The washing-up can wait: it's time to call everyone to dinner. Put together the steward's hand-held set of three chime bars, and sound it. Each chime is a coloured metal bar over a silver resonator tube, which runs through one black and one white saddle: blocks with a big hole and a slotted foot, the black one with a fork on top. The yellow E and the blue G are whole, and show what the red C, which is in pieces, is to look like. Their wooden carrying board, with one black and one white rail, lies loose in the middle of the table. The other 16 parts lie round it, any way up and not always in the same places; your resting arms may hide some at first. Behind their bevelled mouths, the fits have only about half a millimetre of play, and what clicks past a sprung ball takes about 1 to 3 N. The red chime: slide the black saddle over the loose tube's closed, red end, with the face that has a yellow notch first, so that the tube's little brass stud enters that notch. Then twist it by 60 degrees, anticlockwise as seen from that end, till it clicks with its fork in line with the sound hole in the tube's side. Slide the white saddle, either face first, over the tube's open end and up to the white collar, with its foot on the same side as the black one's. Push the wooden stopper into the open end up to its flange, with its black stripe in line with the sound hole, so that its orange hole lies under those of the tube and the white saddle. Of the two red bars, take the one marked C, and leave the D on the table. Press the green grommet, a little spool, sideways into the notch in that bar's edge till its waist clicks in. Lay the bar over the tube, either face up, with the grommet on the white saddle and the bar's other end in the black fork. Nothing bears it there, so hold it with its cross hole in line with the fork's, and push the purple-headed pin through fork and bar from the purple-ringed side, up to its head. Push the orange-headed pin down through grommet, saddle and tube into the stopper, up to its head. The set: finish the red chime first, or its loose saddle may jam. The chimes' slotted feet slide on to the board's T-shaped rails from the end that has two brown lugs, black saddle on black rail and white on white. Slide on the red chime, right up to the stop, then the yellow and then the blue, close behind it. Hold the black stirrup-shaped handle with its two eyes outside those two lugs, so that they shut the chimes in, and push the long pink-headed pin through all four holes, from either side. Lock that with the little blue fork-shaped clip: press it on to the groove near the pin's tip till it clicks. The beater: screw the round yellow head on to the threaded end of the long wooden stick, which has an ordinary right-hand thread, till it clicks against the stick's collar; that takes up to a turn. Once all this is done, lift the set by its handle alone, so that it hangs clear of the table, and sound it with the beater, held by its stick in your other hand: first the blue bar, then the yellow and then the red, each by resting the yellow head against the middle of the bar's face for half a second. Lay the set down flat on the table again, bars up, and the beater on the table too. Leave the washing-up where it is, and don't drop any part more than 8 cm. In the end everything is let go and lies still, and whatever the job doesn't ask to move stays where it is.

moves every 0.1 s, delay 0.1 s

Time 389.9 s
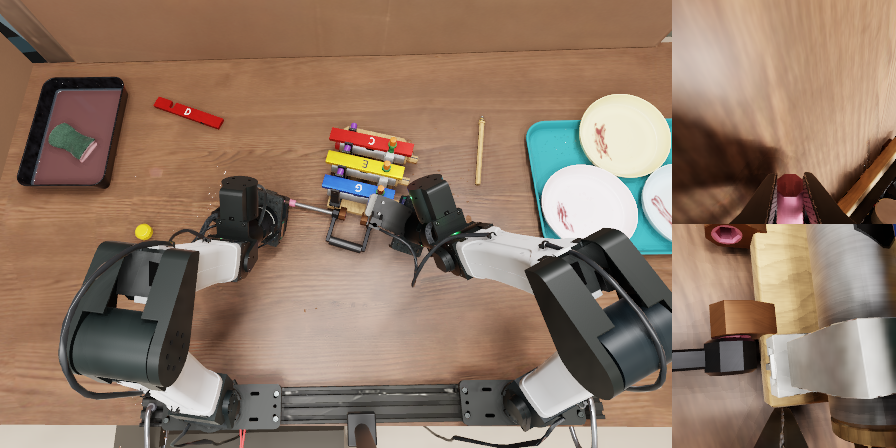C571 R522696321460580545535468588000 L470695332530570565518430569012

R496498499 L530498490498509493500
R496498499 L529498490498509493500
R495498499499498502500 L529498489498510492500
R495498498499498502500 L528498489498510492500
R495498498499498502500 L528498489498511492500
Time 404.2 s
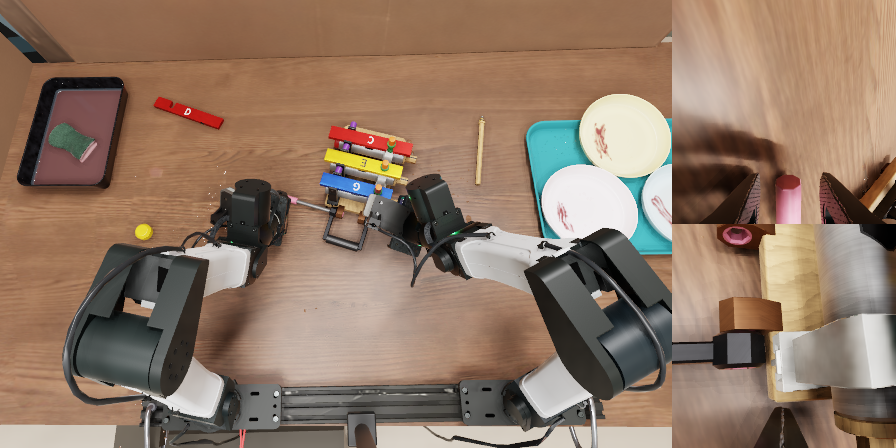C571 R520696321459580544534468589000 L468694332514570570520429568029

L500500500500500500495
L501499500500500499495
L501499501500500499495
L501499501500500499495
L501498501500500499495
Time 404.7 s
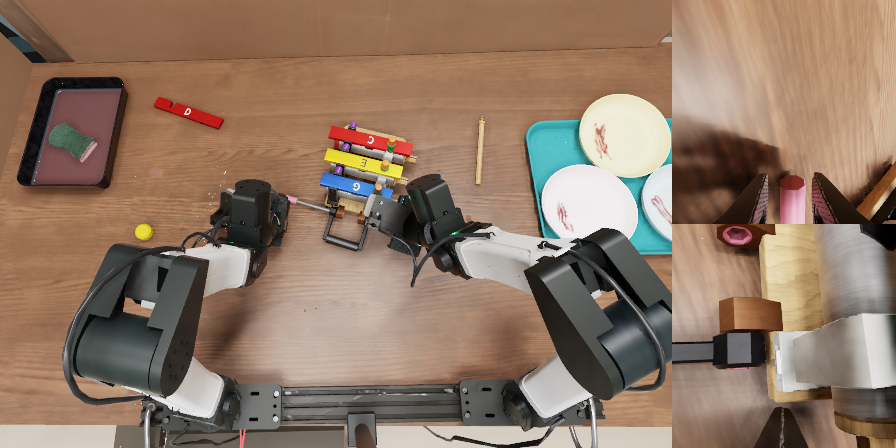C571 R520696321459580544534468589000 L468695332514571569520429568021

L501498501500500499495
L501498502501500499495
L501498502501500499495
L501498502501500499495
L501498502501500499495
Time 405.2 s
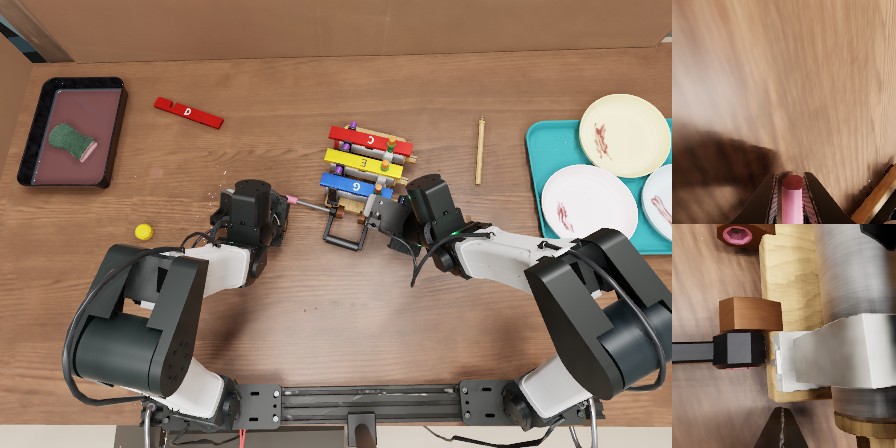C571 R520696321459580544534468589000 L468695332514571569520430568012

L501498502501500499495
L501498501501500499495
L501499501500500499495
L501499501
hold
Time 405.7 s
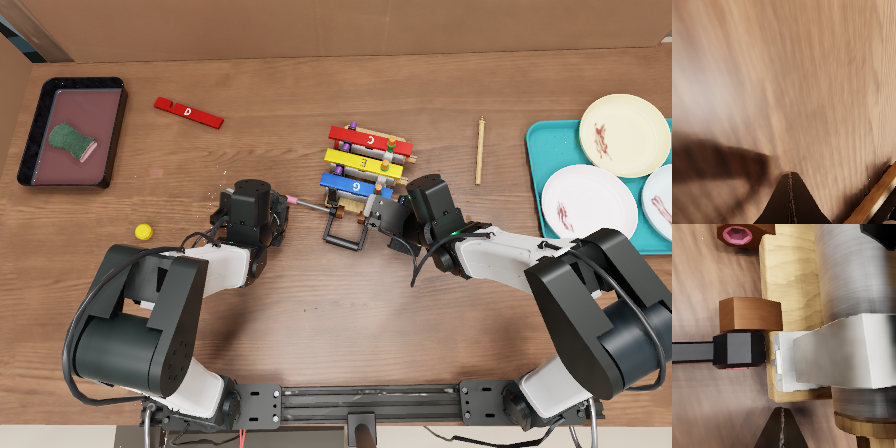C571 R520696321459580544534468589000 L468695332514571569519429568000

hold
L500499501500500500507
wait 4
L501499502
L501499502
L501499502
L501499502
L501499502
L501499502
hold
hold
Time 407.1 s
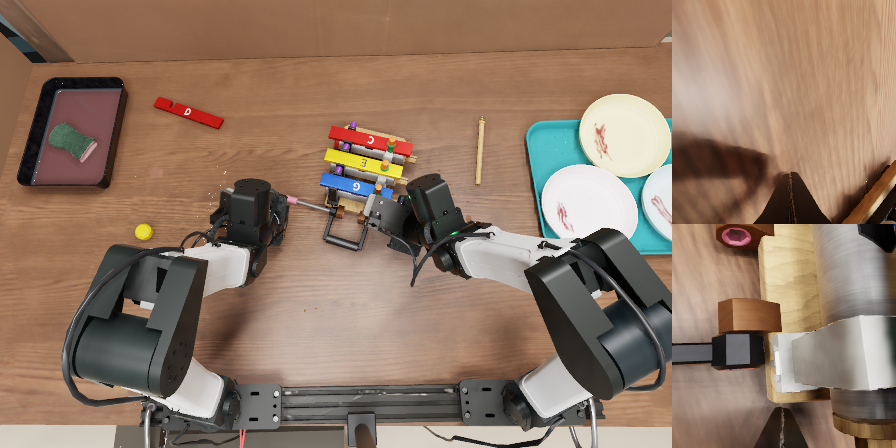C571 R520696321459579544534468588000 L468694332514571569519429568000

hold
hold
L500501499500500500524
L500501499500500500524
L500501499500500500513
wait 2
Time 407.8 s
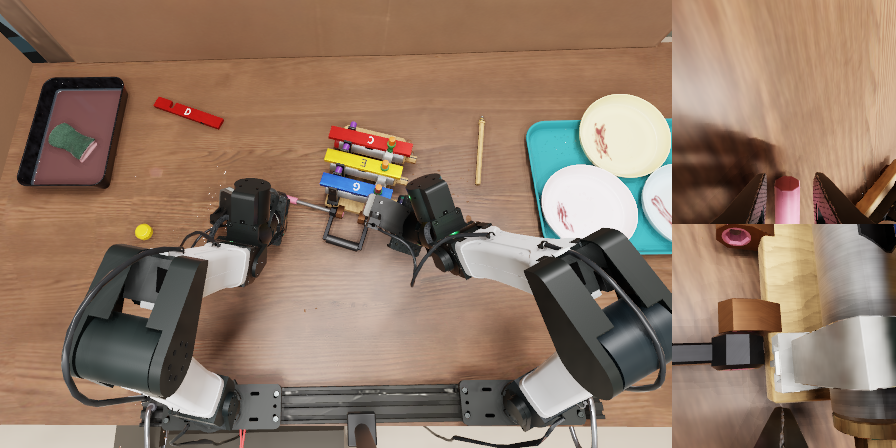C571 R520696321459579544534468588000 L468694333514570570519429568023

hold
hold
hold
hold
hold
hold
hold
L500501498
L500502498
L500501499
L500501498
L500502498
L500502498
L500502499
L500502499
L500501499
L500501499
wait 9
L501500500496501501500
L502500501493501501500
L504496505488502502500
L505496506484502503500
L506495506482503503500
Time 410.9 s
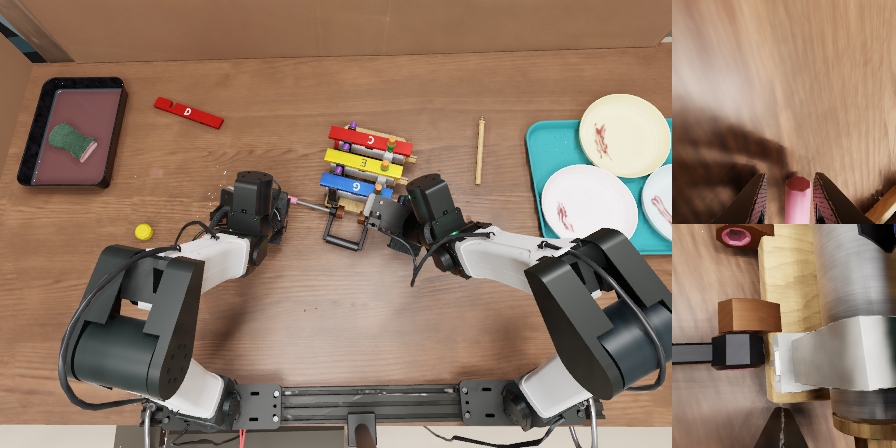C571 R520696321459579544534468588000 L467695331512579560521439576023

L507495508482503503500
L509495512483503503500
L510495515484503503500
L510497516491503502500
L510500517496503501500
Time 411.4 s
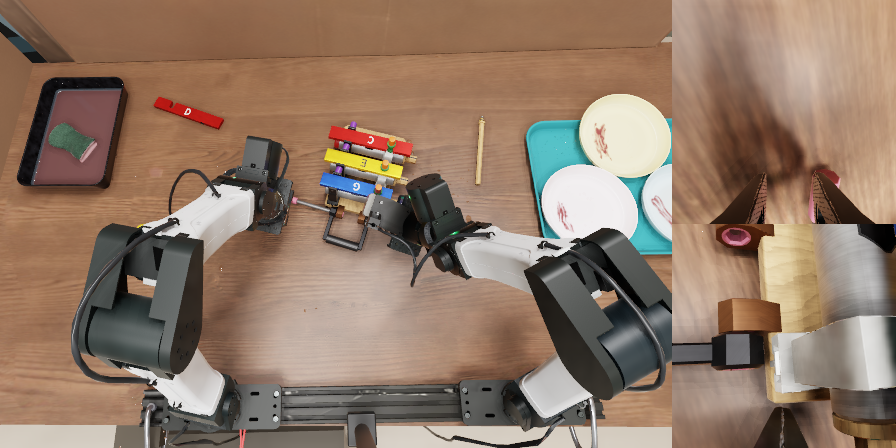C571 R520696321459579544534468588000 L468696329509595530524469592023

L510500515
L510502514502503499500
L510504512502502499500
L509504512502502500500
L509504512502502500500
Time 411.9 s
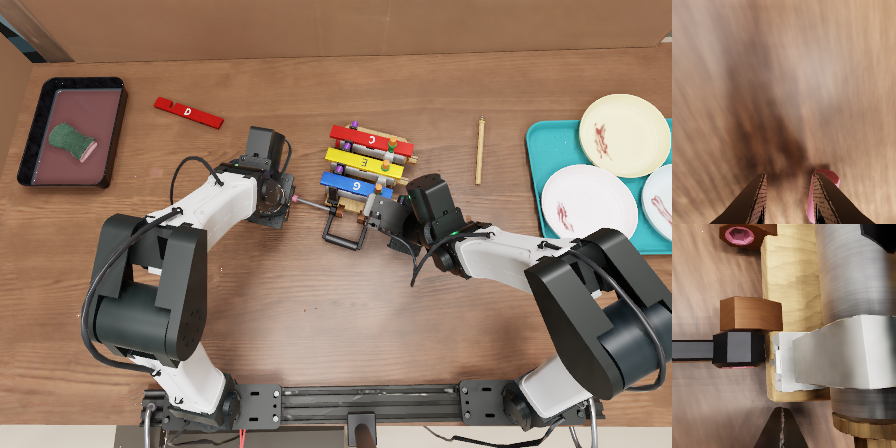C571 R520696321459579544534468588000 L468696330508596527525472593023

L509504511502503500500
L509504511502503499500
L509504511502503499500
L509504511
L509504510
L509504510
L504500505501501500500
L500496500500500500500
L501493500
L502489501
L503487506
L504484511
L505482516504501499500
L505482519505501499500
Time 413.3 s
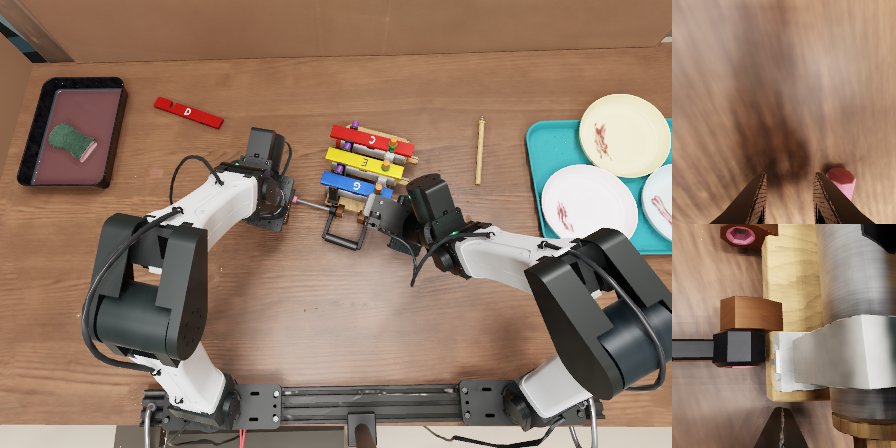C571 R520696321459579544534468588000 L468696328508597523525476594023

L505484517505501499500
L504488514504501500500
L503489512503500500500
L503489512503500500500
L504490511504501500500
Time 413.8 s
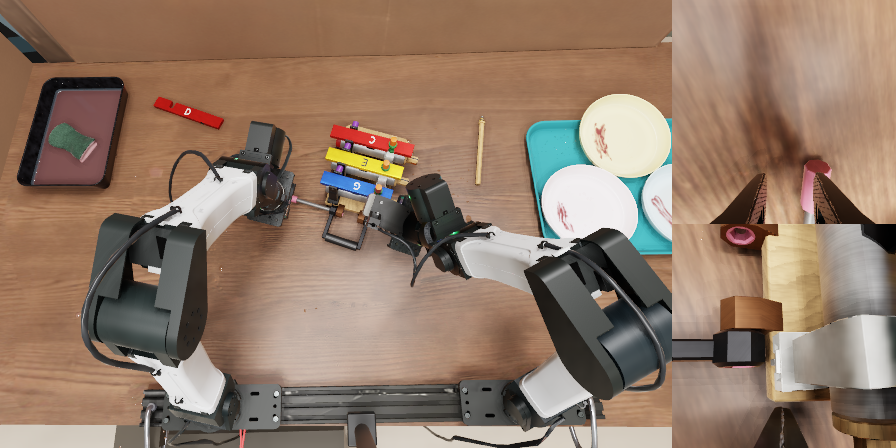C571 R520696321459579544534468588000 L469694330508597524525475593023

L503491511504501500500
L503493509
L502494507
L501497504
L500499502
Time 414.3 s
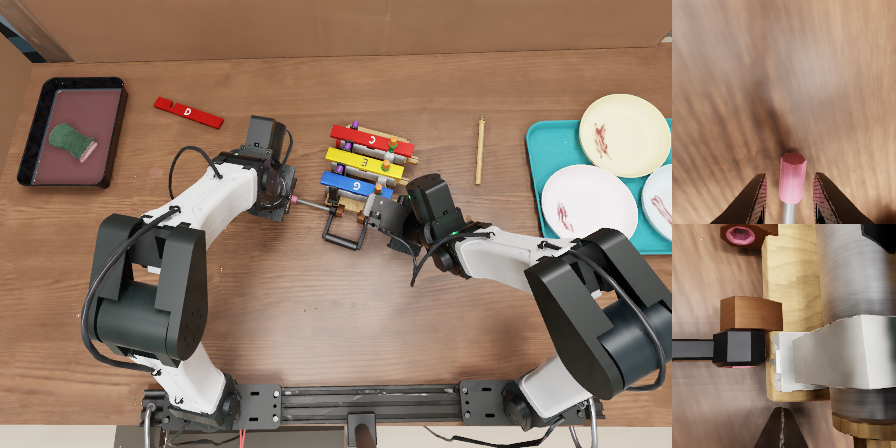C571 R520696321459579544534468588000 L469692332509596526525472593023

hold
L501501502501501500500
L503502502501503500500
L504504501501504500500
L504505501501504500500
L502506499500503500500
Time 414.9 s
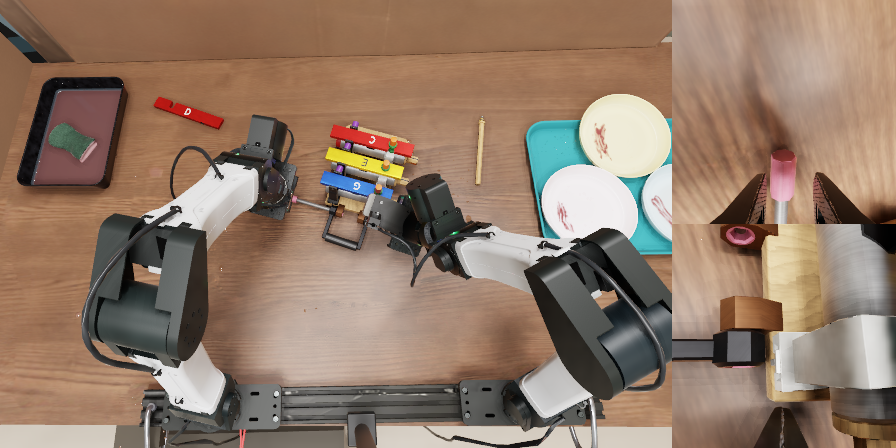C571 R520696321459579544534468588000 L470692334509595529526470592023

L501506497
L500507496
L500507496
L501509496
L501511497
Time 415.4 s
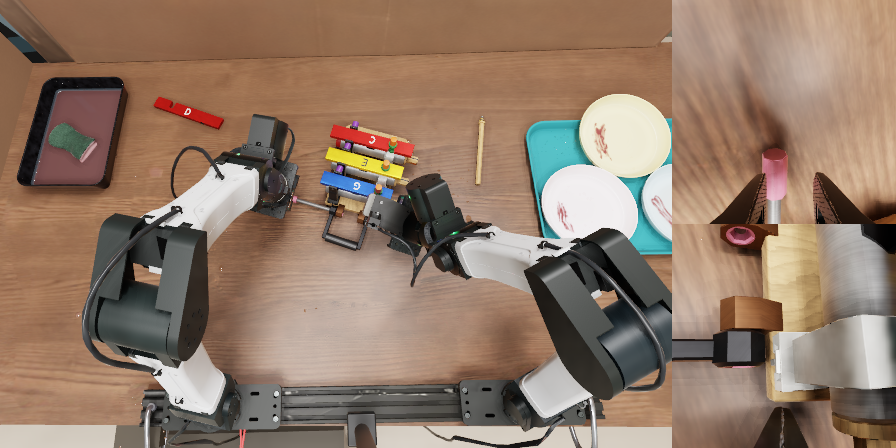C571 R520696321459579544534468588000 L471691334509595530527469591023

L501514497
L501515497
L501513496
L501512496
L501512496
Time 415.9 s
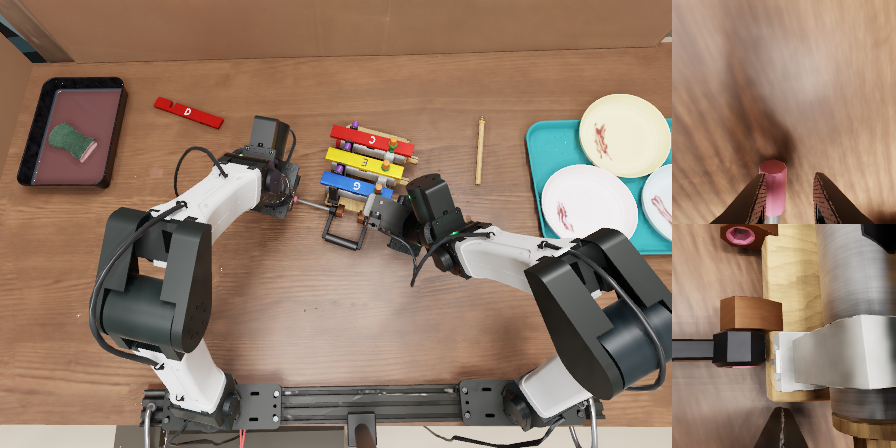C571 R520696321459579544534468588000 L471694335510595530528469591023

L500512496
L500511495
L500511495
L500511495
L500511495
L500511495
L500511495
L500511495
L500503497498501500513
L500495500498501500513
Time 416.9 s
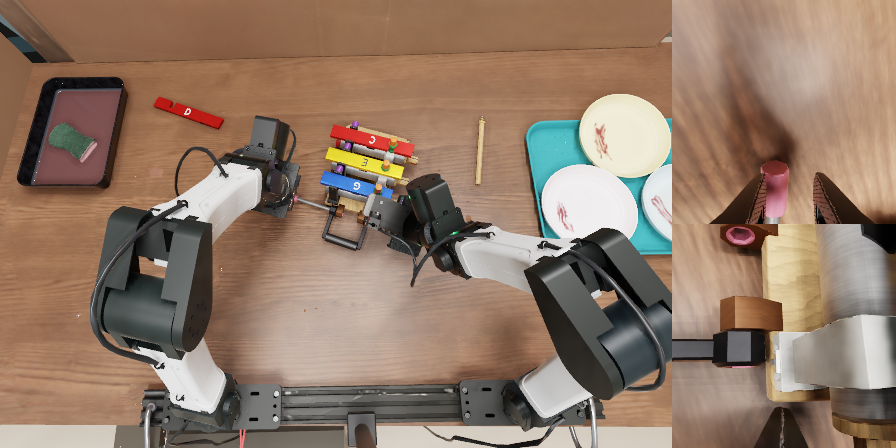C571 R520696321459579545534468588000 L471694336510595530528468591026

L500494498496501500507
L500492498496501500500
L499495497495500501500
L499498495494500501500
L499501499496500500500
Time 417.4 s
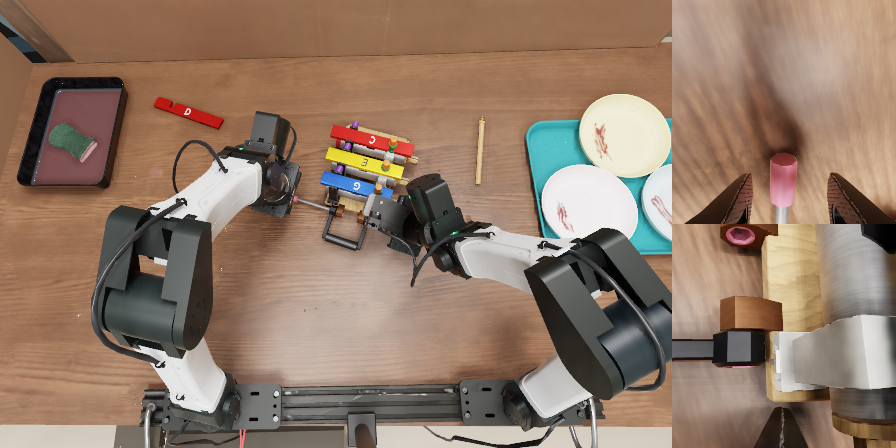C571 R520696321459579545534468588000 L471693334509597524529474592036

L500504501
L500503501
hold
L500499502
L500498502
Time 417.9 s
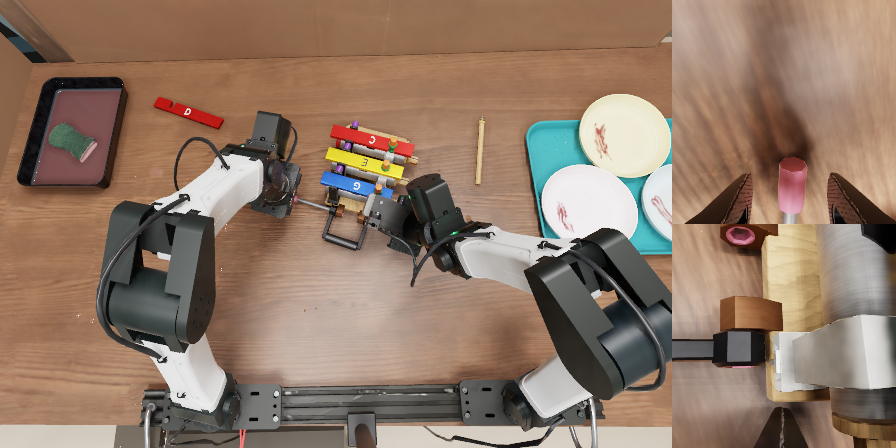C571 R520696321459579545534468588000 L471694333508597522530477593036

L500498502
hold
hold
hold
hold
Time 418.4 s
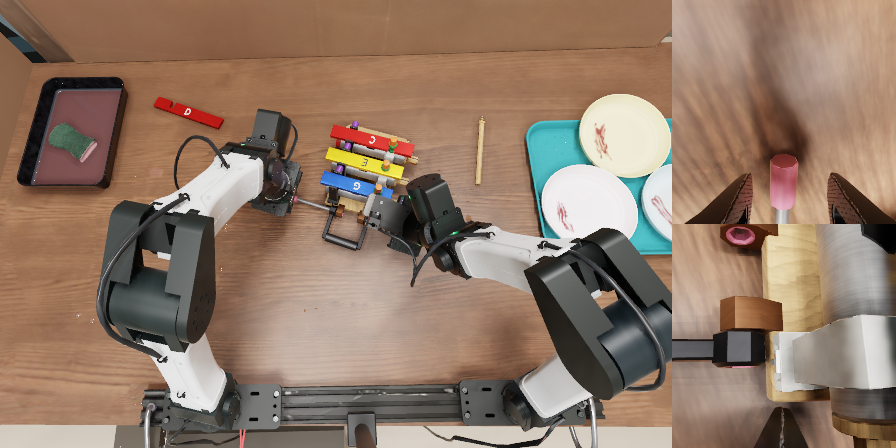C571 R520696321459579545534468588000 L471694334509597522530476592036

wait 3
L500503501
L501506502
L501506502
L501506503
L501505505
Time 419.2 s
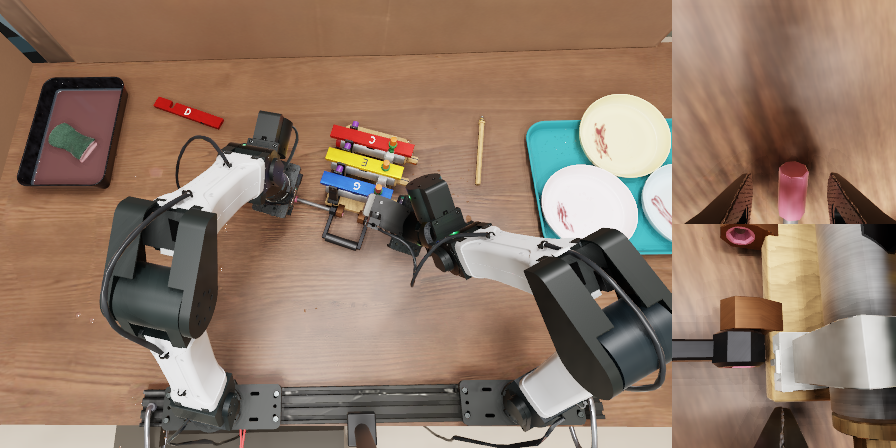C571 R520696321459579545534468588000 L471696333509598520530478593036

L501504504
L501502503
L501502502
L500502502
L500502502
L500502502
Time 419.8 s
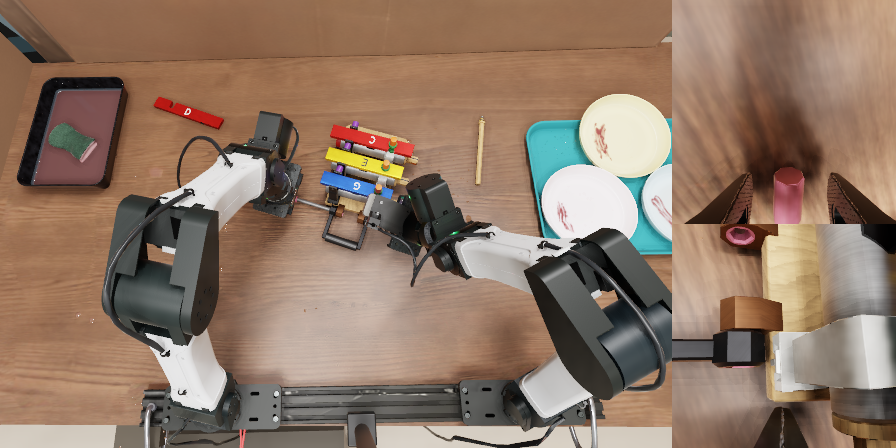C571 R520696321459579545534468588000 L471696334509597521530477593036

L500502501
L500502500
L500502499
L499502499
L499502499
L499502498
L500501498
L500500498
L499500497
L498500496
L498500496
L499500496
L499500496500500500495
L499500496500500500495
L499501496500500500495
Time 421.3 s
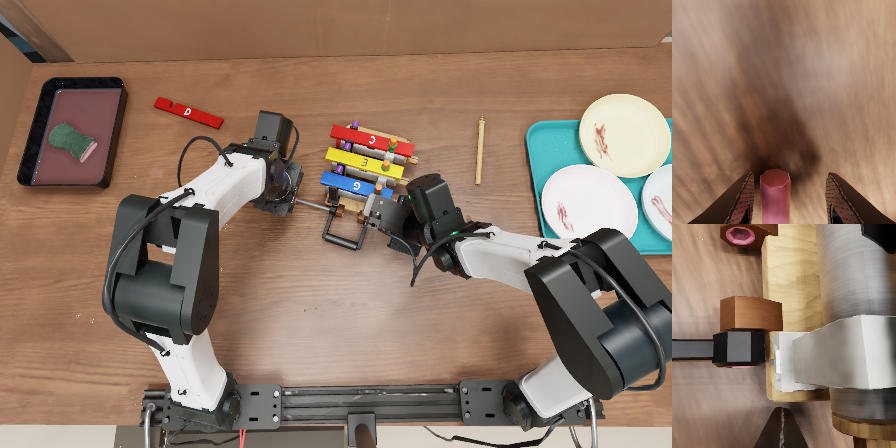C571 R520696321459579545534468588000 L472696335509597523530476592033

L499500495499500500495
L499500496499500500495
L499500496500500500495
L499499497500500500495
L500499497500500500495
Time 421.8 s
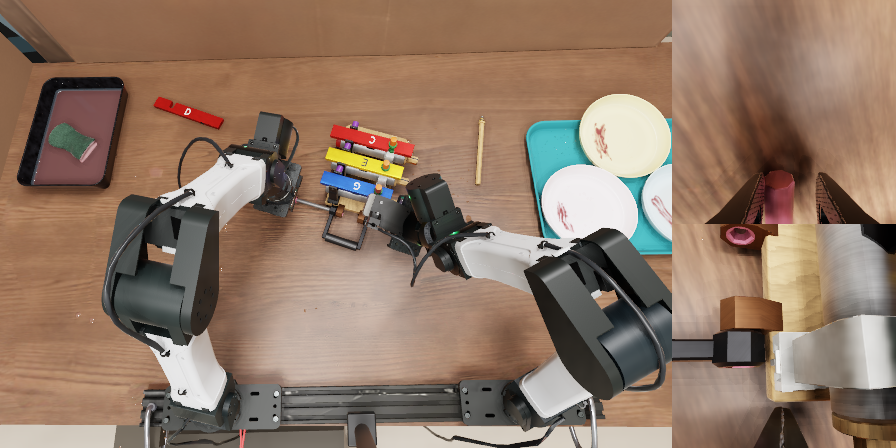C571 R520696321459579545534468588000 L471697335509597523530476592024

L500499498500501500495
L500499499500500500495
L500499500500500500495
L500499500500500500495
L500498501500500500495
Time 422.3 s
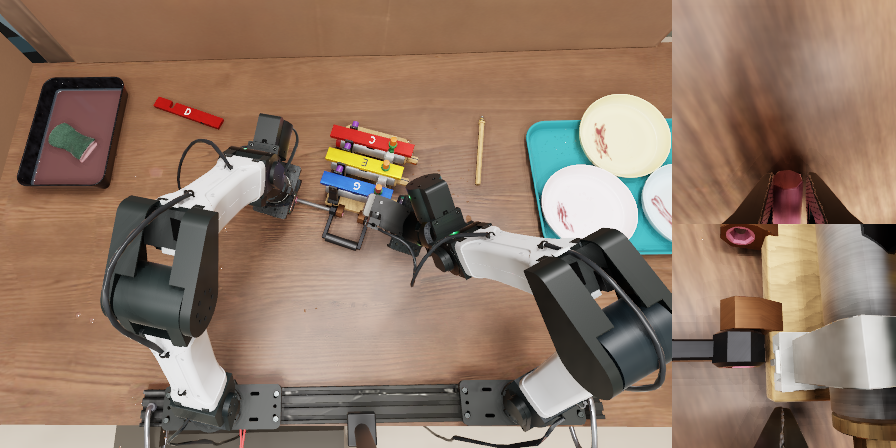C571 R520696321459579545534468588000 L471697334509597522530476593015

L500498501500500500495
L501498501500500500495
L501498501500500500495
L500498502501500500507
L500498503
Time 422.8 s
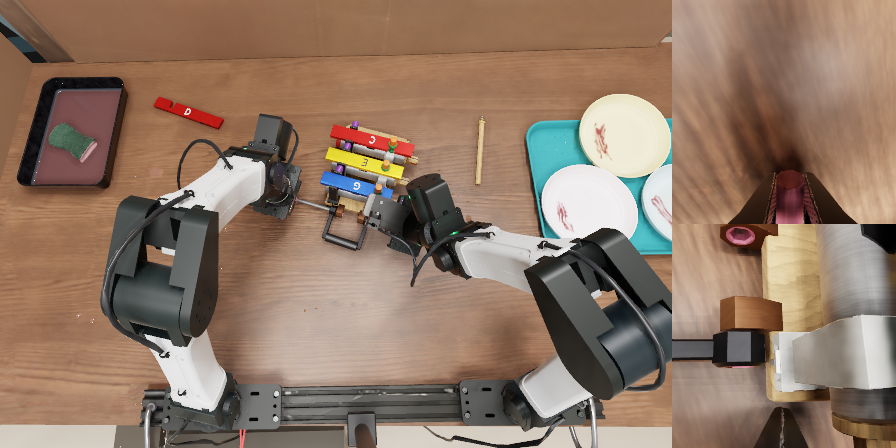C571 R520696321459579545534468588000 L471697334509597522530476593013

L500498502
L500498501
L500498502
L500498502
L500498502
L500498502
L500498501
L501498501
L501498501
L500498502
L500498502
L500498502
L500498502
L500498501
L500498502
L500498502
L500498501
L500499501
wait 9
L500498499
L499497497
L499496496501499501500
L499495494
L499497494
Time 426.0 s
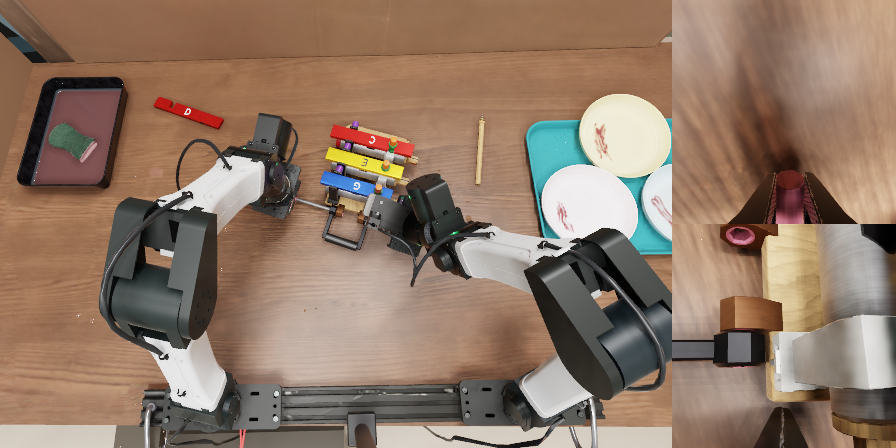C571 R520696321459579545534468588000 L471696334508597523531476592013

L500499494
L500501494
L500502494
L501503495
L501503496
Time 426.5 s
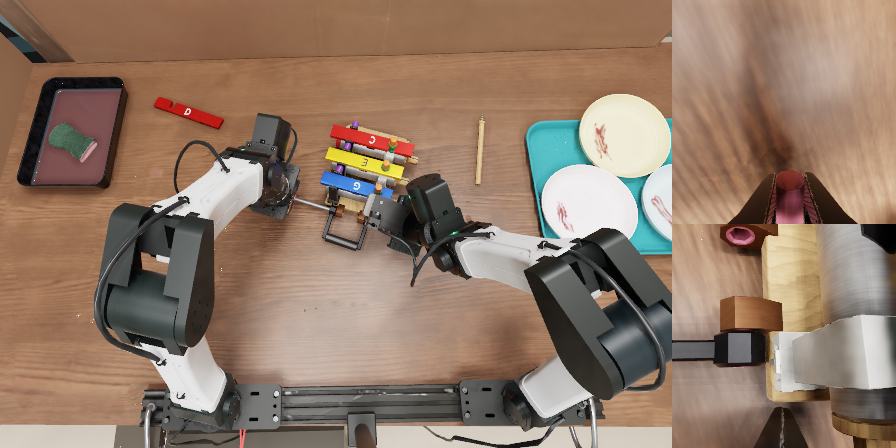C571 R520696321459579545534468588000 L470694333507597524530475592013

L501503497
L501503497
L501503498
L501503498
L501502499
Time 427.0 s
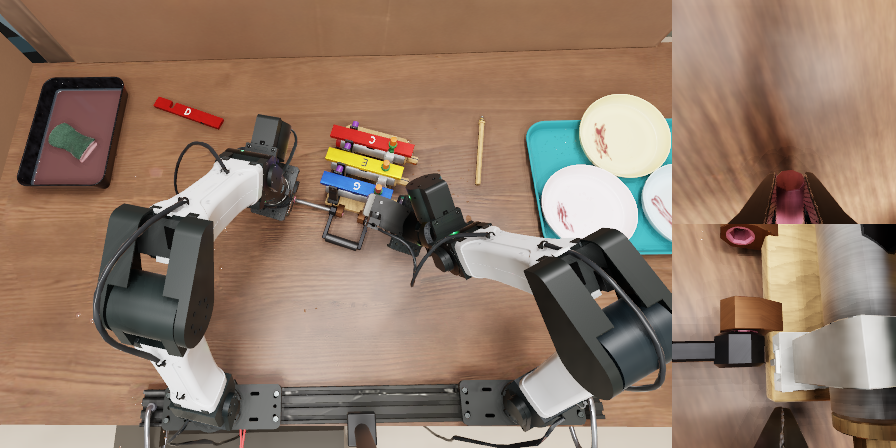C571 R520696321459579545534468588000 L470695333507597524529475593013

L501502499
L501502499
L501502499
L500502499
L500502499
L500502499
L500502499
L500502499
L500502499
L500502499
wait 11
L502501499
L504501498
L504501498
L502501498
hold
hold
hold
hold
L502501498
L505501497
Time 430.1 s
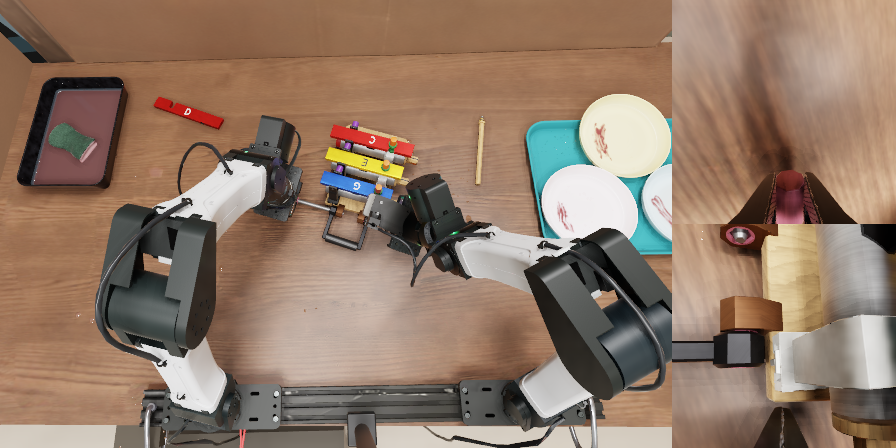C571 R520696321459579545534468588000 L472695332508597524529475592013

L507501497
L508501496
L506500497
L506500497
L506500497
